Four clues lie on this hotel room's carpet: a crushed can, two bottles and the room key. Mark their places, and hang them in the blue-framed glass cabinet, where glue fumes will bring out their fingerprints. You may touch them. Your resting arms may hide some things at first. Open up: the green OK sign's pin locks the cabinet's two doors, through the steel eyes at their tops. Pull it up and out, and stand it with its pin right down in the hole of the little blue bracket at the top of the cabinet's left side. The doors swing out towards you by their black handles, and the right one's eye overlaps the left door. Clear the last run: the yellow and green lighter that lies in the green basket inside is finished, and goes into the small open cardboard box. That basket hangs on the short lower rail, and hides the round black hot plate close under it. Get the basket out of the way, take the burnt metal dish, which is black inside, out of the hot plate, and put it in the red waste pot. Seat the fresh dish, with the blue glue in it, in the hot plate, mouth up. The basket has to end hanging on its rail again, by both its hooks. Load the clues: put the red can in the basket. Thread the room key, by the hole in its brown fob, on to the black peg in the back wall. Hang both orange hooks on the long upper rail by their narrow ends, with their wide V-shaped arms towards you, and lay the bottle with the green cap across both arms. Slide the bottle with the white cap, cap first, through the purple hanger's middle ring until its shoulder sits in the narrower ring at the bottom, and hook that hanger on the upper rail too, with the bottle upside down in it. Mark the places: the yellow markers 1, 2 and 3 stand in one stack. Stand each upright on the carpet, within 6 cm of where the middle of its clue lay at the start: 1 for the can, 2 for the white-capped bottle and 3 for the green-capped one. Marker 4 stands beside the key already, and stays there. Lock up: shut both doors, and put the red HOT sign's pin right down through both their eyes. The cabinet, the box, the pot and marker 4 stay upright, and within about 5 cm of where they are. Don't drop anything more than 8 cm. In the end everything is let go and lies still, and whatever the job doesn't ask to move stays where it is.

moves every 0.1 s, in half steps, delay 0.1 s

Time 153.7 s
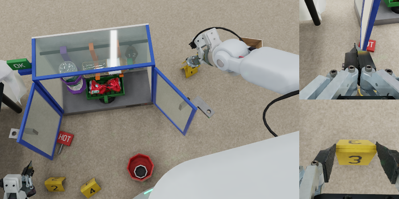C570 R542767393474585545586500551057e617655305 L403757290501553585600500499000e388633197

R538494444
R544508435502496501490
R556524420500494500490
R565534410500492500490
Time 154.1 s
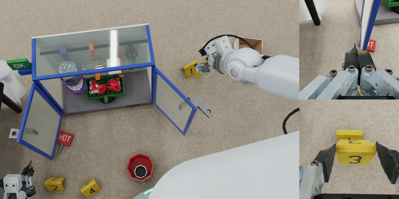C570 R552768381473585545585499553057e628652299 L403757290501553585600500499000e388633197

R566540406500492500490
R566540408500492500490
R542546437
R524554465e501526480
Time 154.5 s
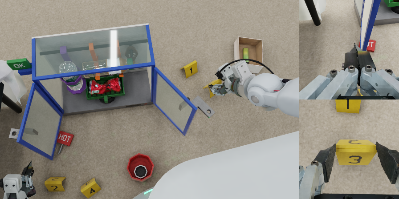C570 R565777364471585544583499556057e636650291 L403757290501553585600500499000e388633197

R505544489e490532489
R502534499
R498514508501500502518
R496502507499498502518
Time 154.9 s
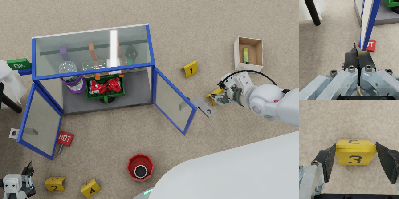C570 R565784362471585544582499557058e635654289 L403757290501553585600500499000e388633197

R498500501500500500516
R497496505502500501506
R495496505
R495496503
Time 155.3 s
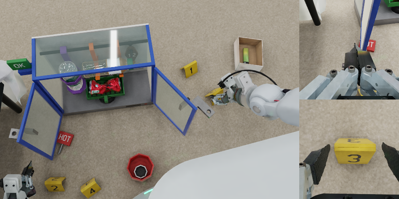C570 R566784362470585543582500557074e635654289 L403757290501553585600500499000e388633197

R497498503
R497498503
R497498503
hold
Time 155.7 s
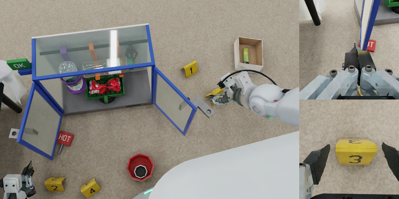C570 R565784362470585543582500557074e636653289 L403757290501553585600500499000e388633197

hold
R499476502
R499454502
R481450526504502501521
R461460548505504503521
R434478571507506506515
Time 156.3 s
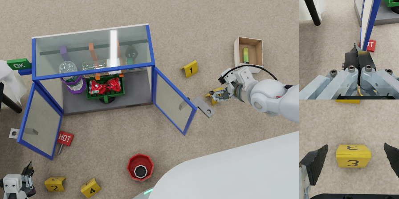C570 R562776366470584545583499556091e635653291 L403757290501553585600500499000e388633197

R425492590509508506500
R430500585509508504500e440552525
R445500576507506504500e445546519
R465504553503506503500
